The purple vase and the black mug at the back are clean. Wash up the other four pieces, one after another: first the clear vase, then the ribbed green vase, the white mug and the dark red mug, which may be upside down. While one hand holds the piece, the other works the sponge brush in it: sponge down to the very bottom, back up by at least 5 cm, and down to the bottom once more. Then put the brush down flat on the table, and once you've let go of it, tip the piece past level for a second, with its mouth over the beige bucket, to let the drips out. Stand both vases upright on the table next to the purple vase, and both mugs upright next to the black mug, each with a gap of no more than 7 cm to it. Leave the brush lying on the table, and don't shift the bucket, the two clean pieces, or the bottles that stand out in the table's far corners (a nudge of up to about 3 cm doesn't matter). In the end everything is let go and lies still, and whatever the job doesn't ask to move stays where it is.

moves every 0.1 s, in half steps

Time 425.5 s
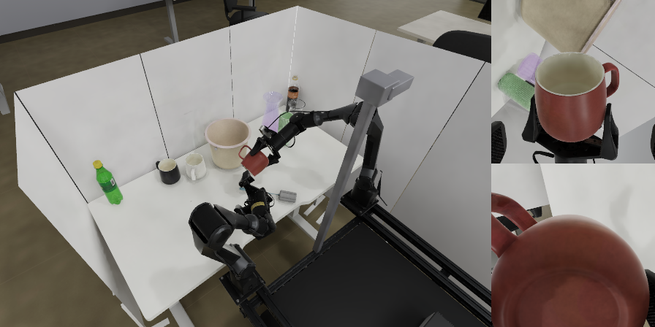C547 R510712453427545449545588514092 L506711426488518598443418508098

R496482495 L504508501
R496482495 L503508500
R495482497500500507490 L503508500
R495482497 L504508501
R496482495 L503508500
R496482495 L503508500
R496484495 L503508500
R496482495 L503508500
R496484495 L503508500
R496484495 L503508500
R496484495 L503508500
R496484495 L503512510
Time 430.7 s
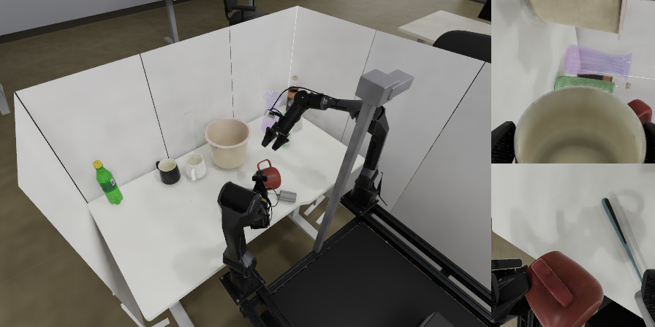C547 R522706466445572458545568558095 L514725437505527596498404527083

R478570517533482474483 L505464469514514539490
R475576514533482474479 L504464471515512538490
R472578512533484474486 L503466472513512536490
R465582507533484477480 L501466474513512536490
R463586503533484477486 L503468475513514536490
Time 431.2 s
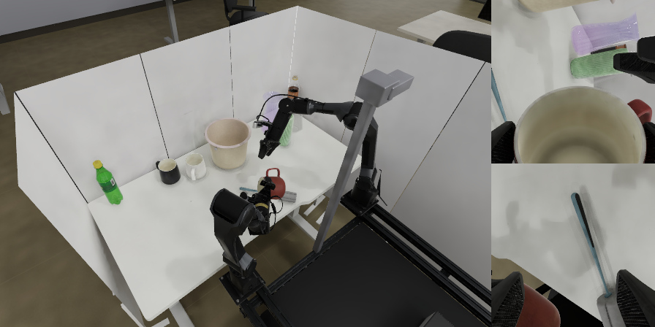C547 R517717464464587466543548577060 L517725430512530595531408525083

R457588501535482478480 L502470477513514536490
R454590499536482481486 L501472478513514536490
R453590494537482482490 L500474480513514536490
R451588490538482485500 L498474482513514536490
R464564499527490490500 L494472491513506524490
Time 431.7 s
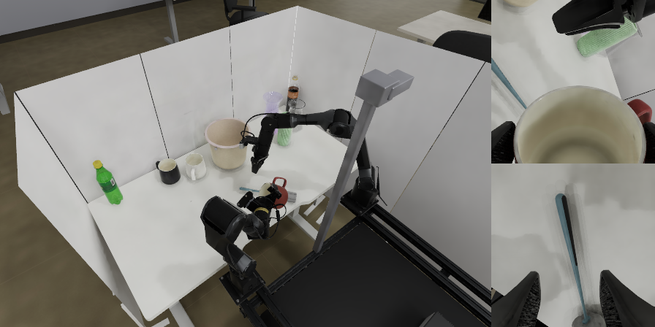C547 R509732458481596480533526591040 L520727424518535592560422517083

R467560501526490491500 L492472494513504519490
R467558501525490493500 L492472494513504519490
R466560500525490493500 L493472495513506519490
R475546504519494494500 L491472499512502511490
R477540508518496496500 L492472501511500508490
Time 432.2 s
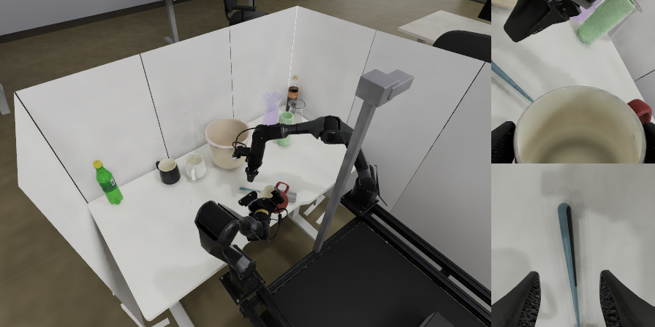C547 R505740454487599489526514596040 L521727421521538590573433511083

R479538509517496497500 L492472501513500507490
R481540506518496496500 L490472503514500508490
R484538506515496496500 L490470503513498507490
R485534507515496496500 L490470503514498505490
R487532511512498497500 L489470505513498502490
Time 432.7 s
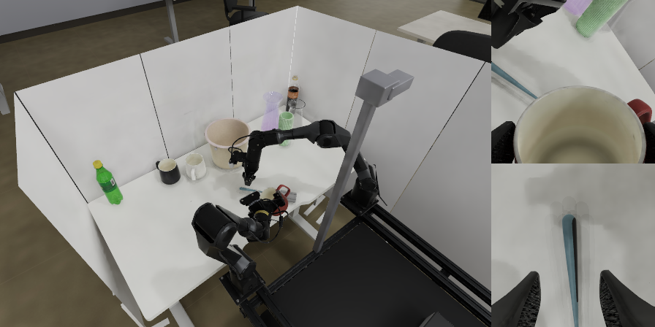C547 R502743453489599495521507597040 L522728420522539589579440507083

R487532511512498497500 L488470506512496501490
R489532509512498497500 L489470505512498504490
R489530509512498497500 L488472506513496502490
R492526511510500497500 L490470507513494499490
R495522514510500497500 L489470509512494494490
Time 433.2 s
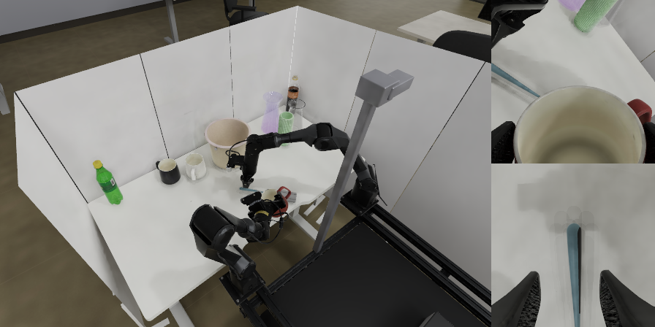C547 R500745452490599498519504598040 L522728419523541588583444504083

R497520515507502497500 L487470511512492494490
R497520515507502497500 L486468512513492492490
R497520515507502497500 L486468512513492492490
R497520515507502497500 L486468512513492492490
R497520515506502499500 L487468511513492492490
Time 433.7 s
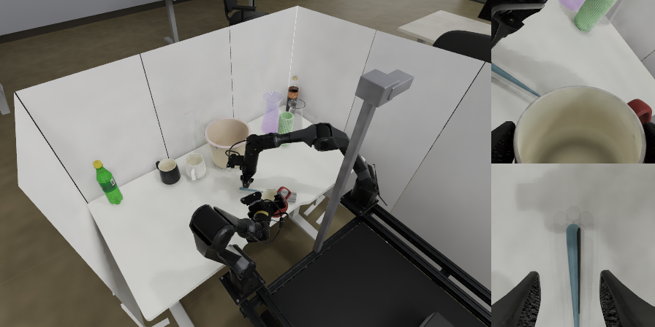C547 R500746452490600499519503598040 L522728418523541588583444504083

R497520515506502499500 L487468511513492492490
R497520515506502499500 L487468511513492492490
R500520514507502497500 L486468512513490492490
R500520514507502497500 L486468512513492492490
R498520513507502497500 L487468511513492492490
R497520515506502499500 L487468511513490492490
R497534515507500500500 L487468511513492492490
R497546515508500499500 L486468512513490492490
R494576515508500499500 L486468512513490492490
R491598516510500500500 L486468512513490492490
R492590514508500499500 L486468512513490492490
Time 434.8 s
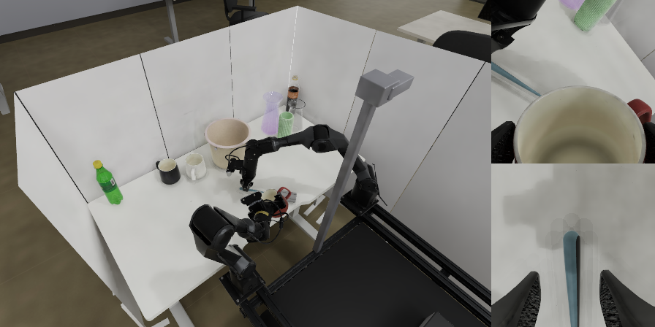C547 R500753452491600500519502598040 L522728418523541588583444504083

R492578514508500499500 L486468512513490492490
R492568514507500500500 L485466514513492492490
R494554515509502501500 L485466514515492493490
R497544515507502500500 L486468512515492493490
R498534513507500500460 L489468512515492493490
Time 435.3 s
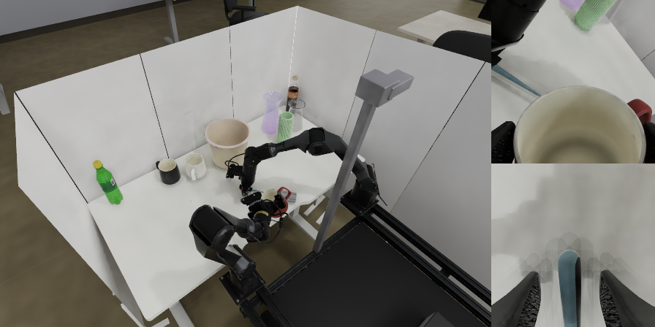C547 R499761452491600501520501598032 L522728418523541588583444504083

R499530512506500499460 L486466512513490492490
R499526512506500499476 L488466513513490492490
R501526513506500499495 L488468513513492492490
R501526513506500499500 L488466513515492493490
R499526512506500499500 L488466513515492493490
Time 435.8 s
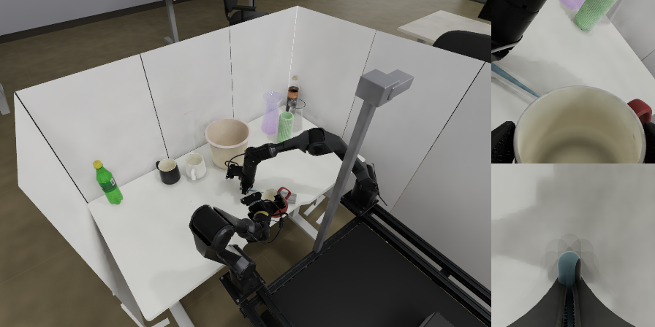C547 R499761452491600501519501598001 L522728418523541588583444504083

R501526513506500499500 L488466513515492493490
R499510512507500500499 L486468512513490492490
R498494513506500502499 L488466513513492492490
R497466515507500510499 L488466513515492493490
R494438515508498520499 L488468513513490492490
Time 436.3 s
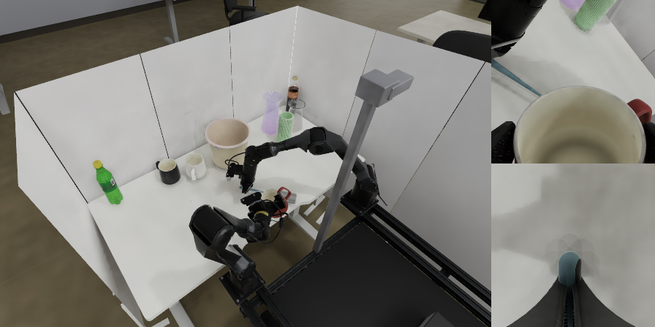C547 R499757452488599502519501598001 L522728418523541588583444504083

R493428517509498526499 L488466513515492493490
R490426517510498531499 L488466513515492493490
R492428519510498534499 L486466512513490492490
R492434519510498534499 L486466512515490493490
R490432517509498536499 L488466513515492493490
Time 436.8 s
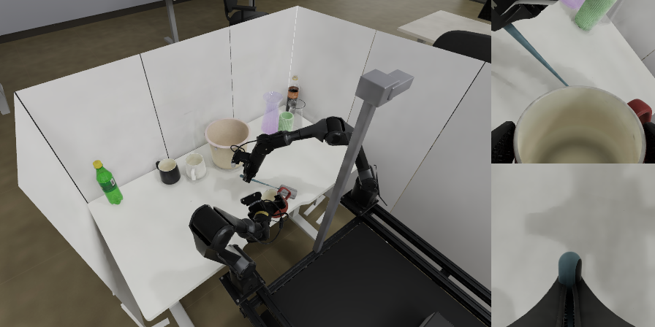C547 R499740453468595504518502598001 L522728418523541588583444504083

R492428519509498539499 L487466515515492493490
R492438519510498534499 L485466514513490492490
R489434522510498537499 L488466513515492493490
R489430522511498540499 L488466513513492492490
R488440521510498534499 L485468514513490492490
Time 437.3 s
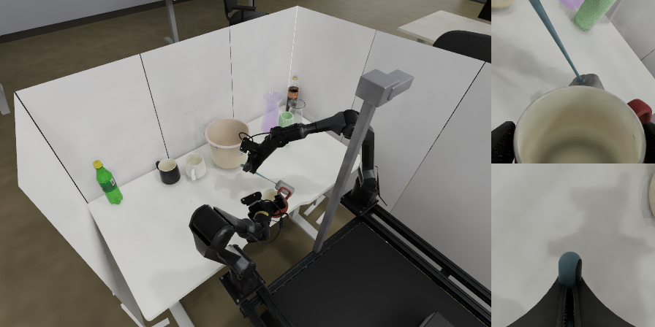C547 R498724453446584505516504599001 L522728418523541588583444504083

R487436522509498536499 L488468513513492492490
R488430523510498537499 L488466513513492492490
R489442522510500534499 L488466513513492492490
R489434519509500536499 L488468513513492492490
R489428519509500539499 L488466513515492493490
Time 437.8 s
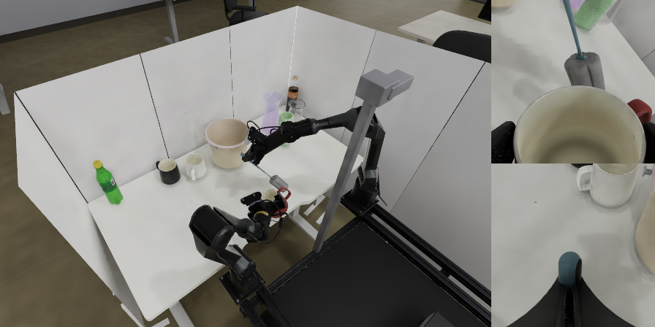C547 R497710454429570507514504599001 L522728418523541588583445504083

R490438520508500533499 L488466513515492493490
R492432519509500536499 L489468519515492496490
R492426519511500540499 L487468525516494499490
R493438517509500536499 L487468525516494499490
R494430515509500539499 L488470541517498504490
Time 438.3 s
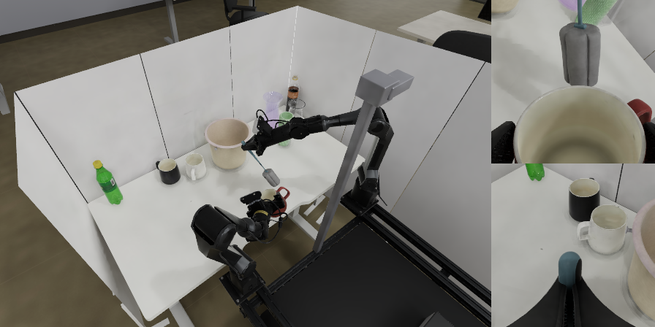C547 R497696456414551509513504599001 L521729420522541588585448503083

R495424514508500540499 L489476553516502512490
R496434512507500535499 L492474553516502512490
R496428512509500536499 L493472561518508513490
R497422510509500539499 L491472572518510516490
R497434510509500536499 L490470566519508511490
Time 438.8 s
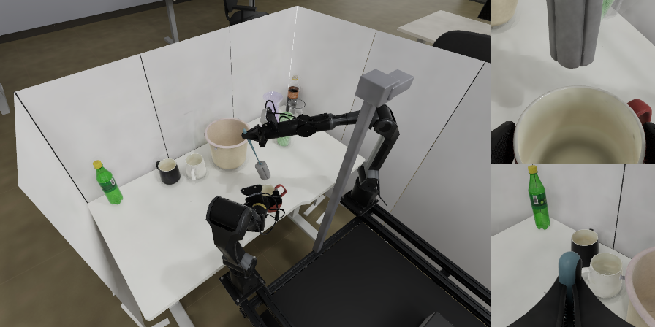C547 R497683456406532510511503599001 L519732427522544587591460497083

R499428509509502539499 L488468575522512513490
R500422510508502540499 L483468586523516516490
R499438509510502531499 L485462576523512509490
R500452507507502525499 L483458579526516509490
R498466506506500519499 L476462586525518510490
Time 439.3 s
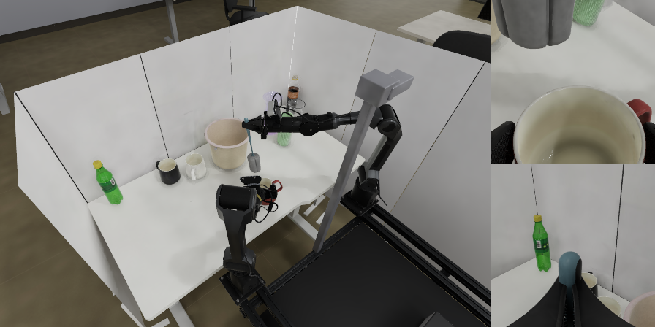C547 R497669457401510511511503599001 L516735440527546584595474483083

R498476506506500516499 L477460580526516509490
R497484505505500511499 L479458574525518506490
R498492506504500508499 L480456569524516505490
R498496506504500505499 L481456565522514503490
R498496506504500505499 L484456557522512501490
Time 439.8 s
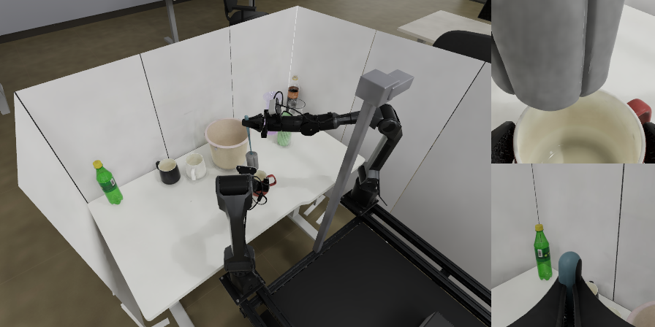C547 R497667457401507511511503599001 L511737452534546582594485469083

R497498508504502505499 L485458548520510500490
R497498508504502505499 L487456542520508497490
R497498508505502506499 L490454537520506497490
R497498505504500505499 L494452530519504494490
R497498505504500505499 L497456522516500492490
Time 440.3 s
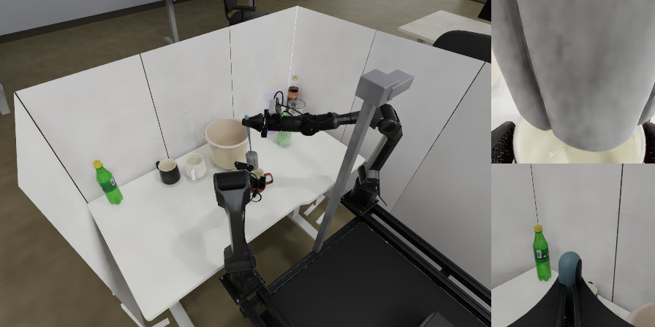C547 R497667457401506511511503599001 L509738456537547580592490463083

R497500505 L498460513514498490490
R497500505504500505499 L497464510511498491490
R497500505504500505499 L499466509511496491490
R497500505505500503499 L499464509511496491490
R497500505505500503499 L497464510511496491490
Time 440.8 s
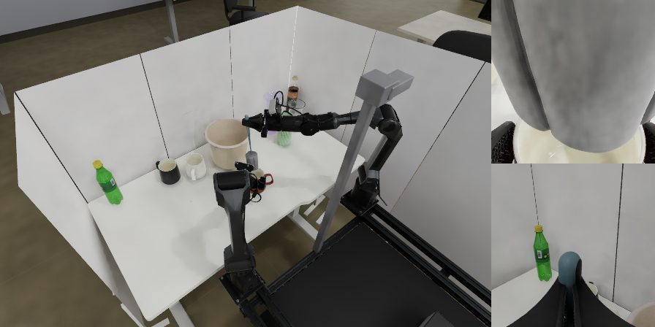C547 R497667457401506511511503599001 L509739456538547579592489462083

R497500505505500503499 L497464510511496491490
R497500505505500503499 L497464510511496491490
R497500505504500505499 L497462510511496491490
R497500505504500505499 L497462510511496491490
R497500505 L497462510513496492490
R497502505 L497462510513496492490
R497504505 L497462510513496492490
R498504506 L497460510514496490490
R498504506 L497460510514496490490
R495504507 L497460510514496490490
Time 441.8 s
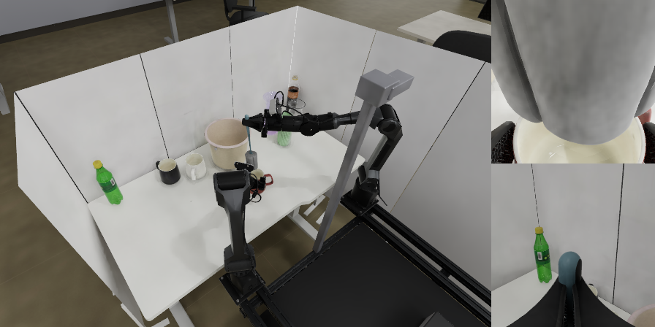C547 R497666457401505511511502599001 L509739456538548579592489463083

R497502505 L498460513514496490490
R500500500500500500499 L500500500500500500490
hold
L500492503
L503474507508500496490
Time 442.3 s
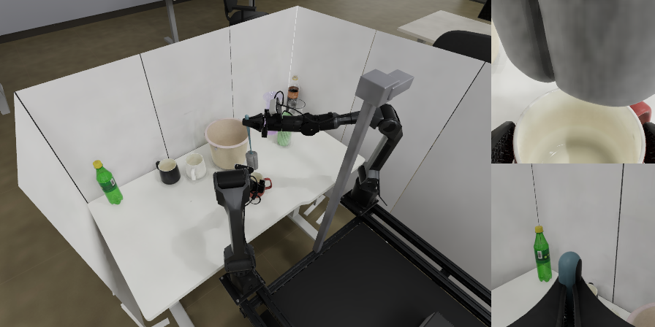C547 R497666457401506511511503599001 L508744455536553576592489463083

L505466511512500494490
L505464511513500492490
L503462512515498493490
L503462512513498492490
L502444514516498492490
L498426516517498493490
L493400510520498492490
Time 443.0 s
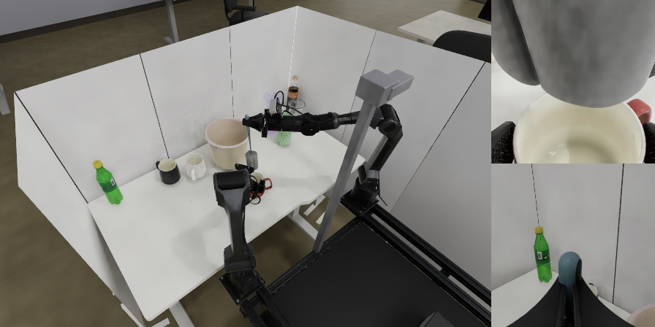C547 R497666457401505511511503599001 L508742454537554576592491462083

L488380506520498492490
L488386506520496492490
L490402507517496493490
L495434507513498492490
L498454506511498491490
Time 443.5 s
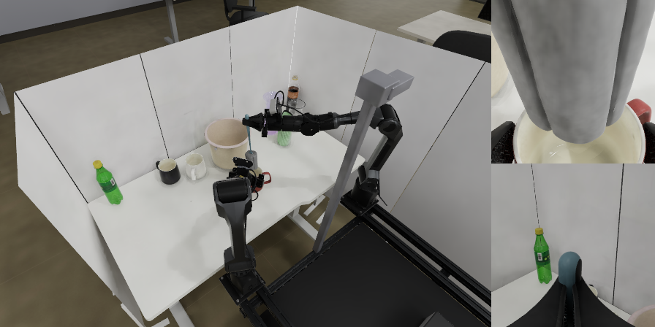C547 R497666457401505511511503599001 L506732453537552577592492462083

L501464506510498490490
L501468506509498491490
L502474504507498490490
L501472506507498490490
L503470507510496490490
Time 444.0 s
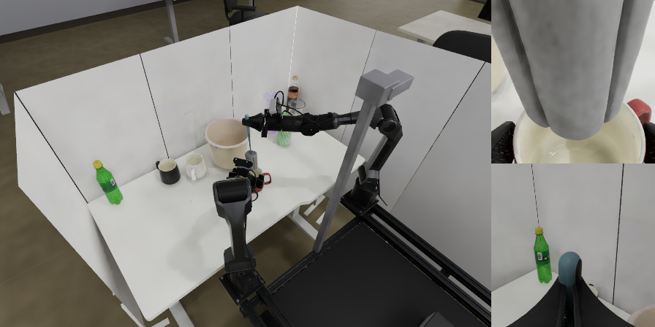C547 R497666457401505511511503599001 L506732452537553577592492461083

L503470507510496490490
L500470507510496490490
L501468508510496490490
L501468508510496490490
L501468508510496490490
L501468508511496491490
L501468508511496491490
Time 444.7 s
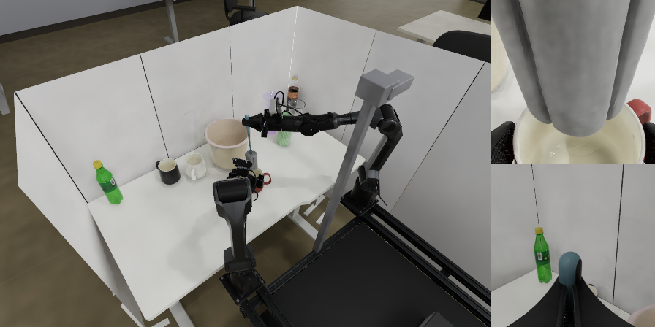C547 R497666457401505511511502599001 L506732452536552577592490463083

L501470508510498493490
L503470507510500493490
L503470507510500493490
L505470506509500494490
L505470506509500494490
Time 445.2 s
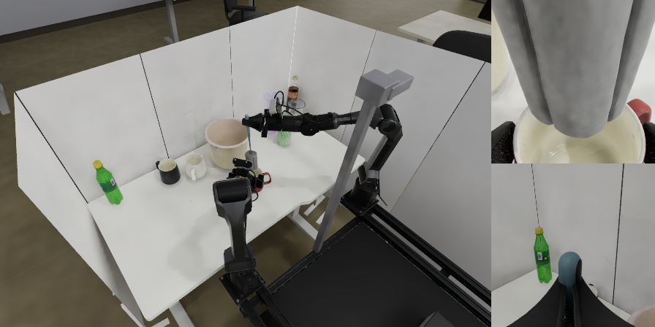C547 R497666457401505511511502599001 L506732452536552577592490463083

L503470507509500494490
R509504504498500503499 L503470507509500494490
R517508510493502507499 L503470507509500494490
R528534513490502510499 L503470507509500494490
R533552512490502515499 L503470507509500494490
R528564503493502513499 L503470507509500494490
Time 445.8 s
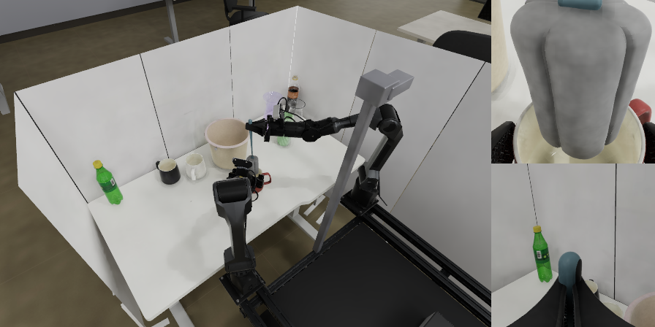C547 R501674458401501512512508599001 L506732452537552577592490463083

R518570496496500509499 L503470507509500494490
R507572493 L503472507509500494490
R504582491 L503478507508500496490
R504584491 L502482504505500496490
R505576489 L501484506
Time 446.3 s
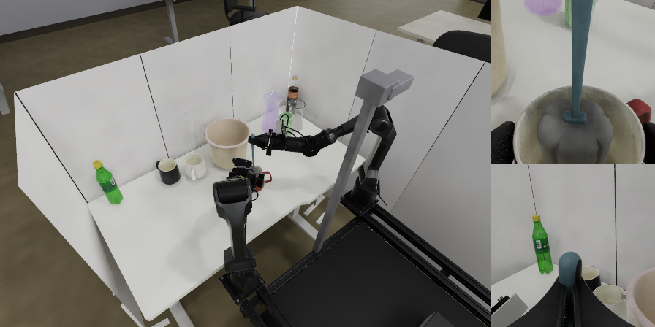C547 R502690458401498512512509599001 L507731452537550578592489463083

R504560488 L501484506
R503550490 L501484506506500499490
R501532491499500494499 L504482505507500497490
R501514496500500490499 L505480506508502496490
R500472503498500489499 L508478506508502496490
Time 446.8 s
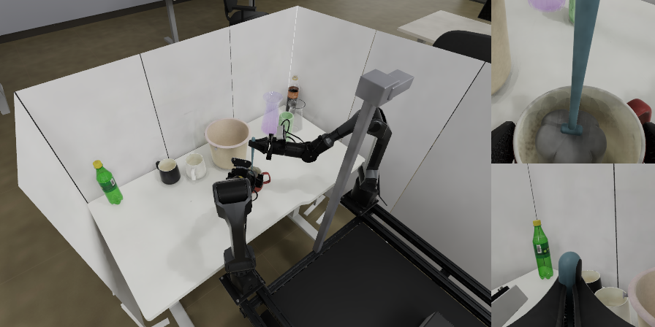C547 R503692457401494512512510599001 L506731452536551578593490464083

R500436507498500489499 L507478507508502496490
R499404512499500492499 L505480506508500496490
R500382514 L503482507507500497490
R501402513 L503482507507500497490
R503430510 L503484507505500496490
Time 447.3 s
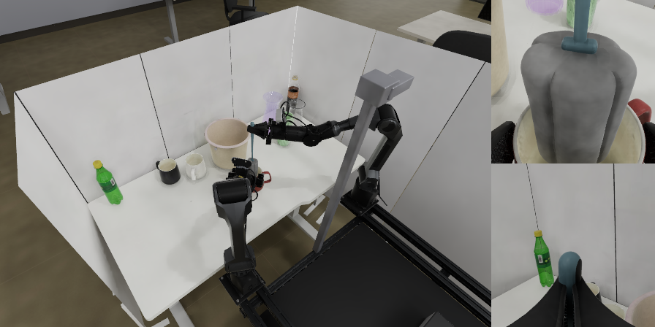C547 R501675459401498512512509599001 L506731452537550578592489463083

R503478502 L504484505
R503510500 L504484505
R505542493 L501484506
R506568492 L501484506
R503578492 L501484506
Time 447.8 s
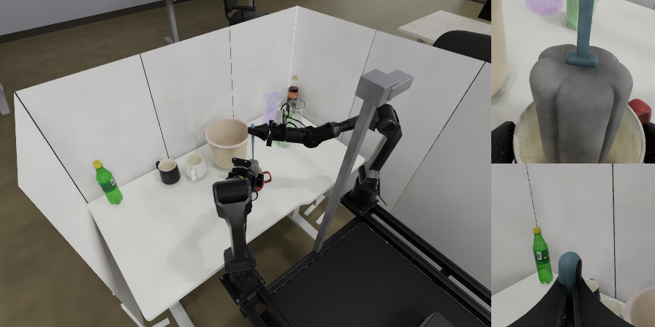C547 R502680459401498512512509599001 L506731452537550578592489463083

R504582488 L503484507
R503580485 L504484505
R503574485 L504484505
R504560488 L501484506
R503550490 L501484506
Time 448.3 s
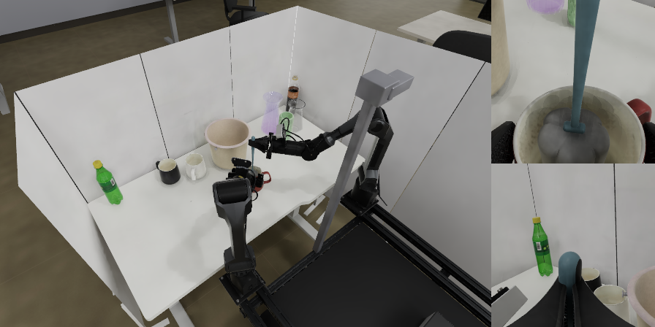C547 R503692457401495512512510599001 L506731452537551578593489464083

R502524494 L505482506507500497490
R501498498500500490499 L505480506507502497490
R499452504498500489499 L508480506508502496490
R497410510500500490499 L507480507508502496490
R498374513 L505480506507502497490
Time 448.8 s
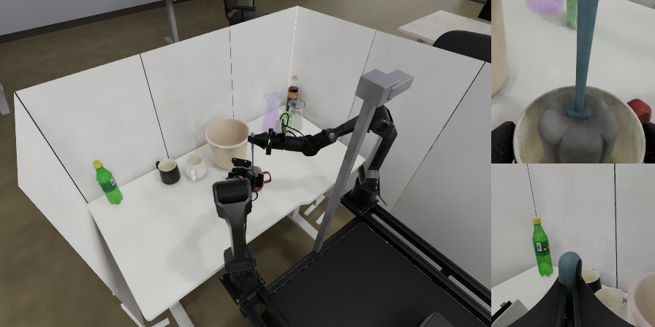C547 R502684458401498512512509599001 L506731452537550578592489463083

R500358517 L503482507505500496490
R503382517 L503484507
R503408512 L503484507
R504450508 L503484507
R505476503 L503484507
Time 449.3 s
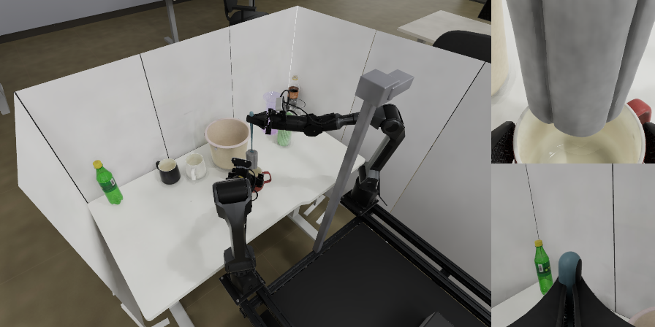C547 R501665460401498512512509599001 L506731452537550578592489463083

R505488503 L503484507
R506488502 L503484507
R506488502 L501488506
R506486502 L500492503
R506486502 L500494500
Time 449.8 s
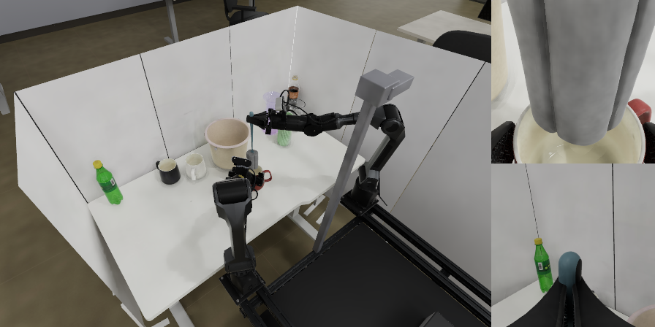C547 R501665460401499512512509599001 L506729453538549579592489462083

R506486502 L499496502
R506486502
R506486502
R504488501
R503492502
hold
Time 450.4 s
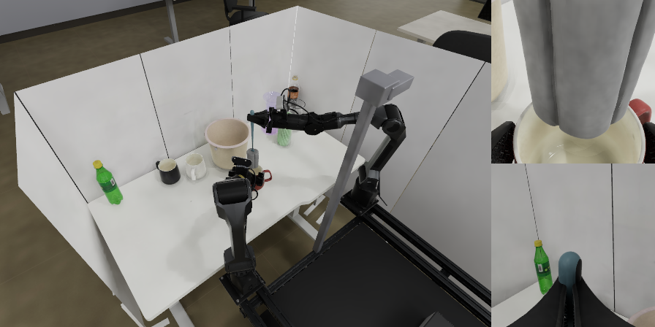C547 R501664460401499512512509599001 L506729453538548579592489462083

hold
hold
hold
R503506500501500496499 L488502496501498506490
R503512500500502490499 L477504494502498511490
R506534499499502477499 L452506488507496525490
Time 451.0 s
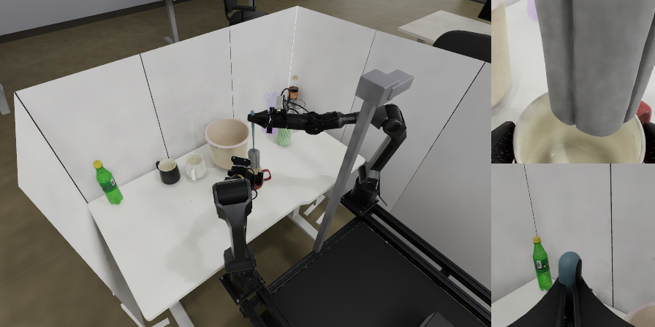C547 R502664461401501512512509599001 L506728453537548580592490463083

R510552497502502467499 L428510481509494536490
R511572495500502458499 L416508477509492543490
R512582494501500454499 L415502478508492547490
R511596491499500450499 L420484487511492547490
R510596490498498452499 L429474493514494546490
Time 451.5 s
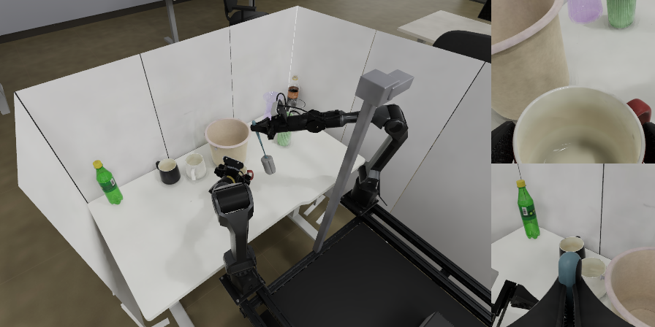C547 R505678461406530515517505598001 L488725451519547586592522468083

R505572489497498466499 L450482494508496533490
R503578490499496467499 L457472501510496531490
R503588490498496464499 L457460509511496533490
R500580490498494469499 L462460512512496531490
R501586491497494466499 L463446518515496530490
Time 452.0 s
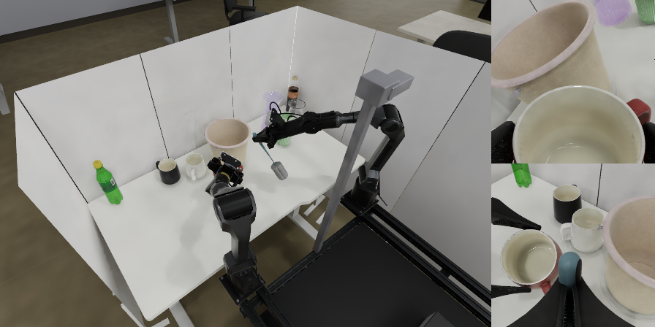C547 R507692461415551513516501599001 L480717453508541591586543473083

R503590492496494465499 L464438523517496532490
R505584493496496468499 L467440523515496530490
R506588495497496466499 L470434525516498529490
R504588498497496466499 L475430529516498529490
R504588498497496466499 L478430531516498529490
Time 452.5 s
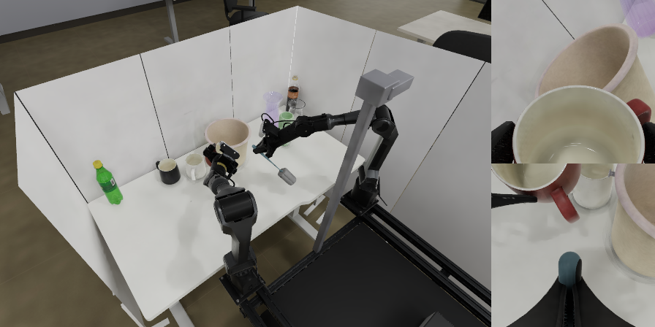C547 R508707460428568510514500599001 L474703459500530596577561481083

R504590498497496466499 L479428537517498532490
R503590500497496463499 L483428544517500532490
R501586498496496465499 L489434546517502532490
R503592500495494462499 L493448551514502529490
R504598498496494460499 L493460554511504530490
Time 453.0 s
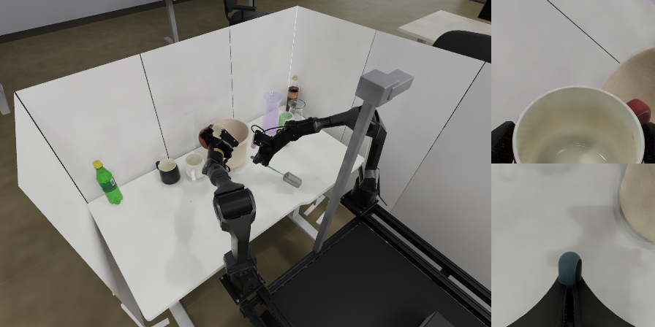C547 R509723461445583507511499599001 L470688468496516599564577490083

R505582496496494465499 L496474547507504525490
R506584495496494465499 L497482542507504522490
R508590496495494462499 L501486543507504522490
R508580496496496468499 L503488537506504519490
R512586497496494465499 L504486535506504519490
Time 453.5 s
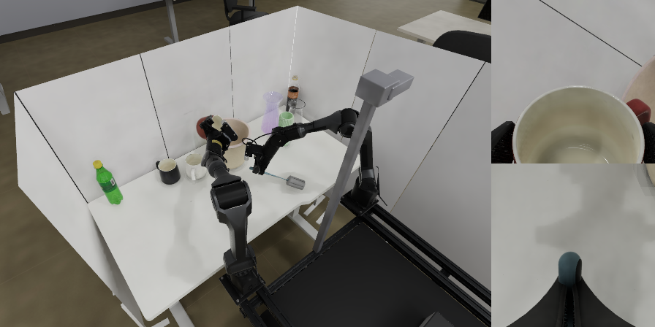C547 R509737461463593504508499600001 L469685476495511599554584493083

R513590495495494462499 L506486536506504519490
R514580498496494465499 L507488532506504516490
R520586497496494465499 L507490532504504518490
R522590496494494467499 L507492532506504519490
R520576497497494473499 L507492527506504516490
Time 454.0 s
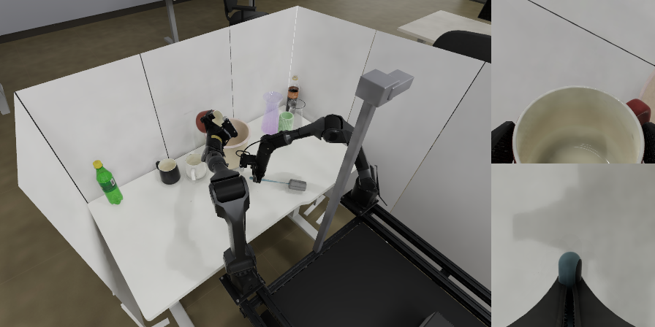C547 R510753460485599500505501600001 L468683482496508600544589495083

R518562496497496480499 L509492529506506516490
R512552497499496487499 L510492531506506519490
R510540497499496492499 L510492534508506520490
R510530497499498494499 L510494534508506523490
R507520497500498497539 L510494534507506522490
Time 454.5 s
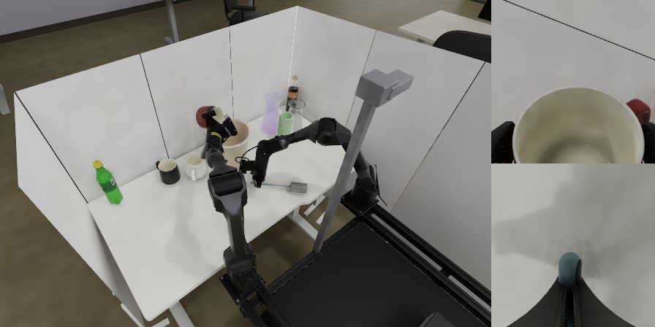C547 R511760460491600499504501600007 L468683488497504600535593497083

R507516497500498497539 L510492534507504522490
R507516497498498496527 L510492534509504521490
R508518496498498496508 L511492533508506523490
R510506497 L511494533508506523490
R511494495 L511494533510504524490
